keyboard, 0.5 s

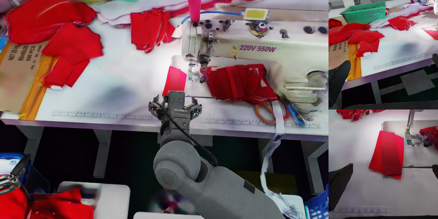R 33 701 460, 4 50 86, 100 1 -5, 99. L -344 585 252, 29 26 92, 95 2 -31, 100. Camera 761, 0 86 51, 100 0 0

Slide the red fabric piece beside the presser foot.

-
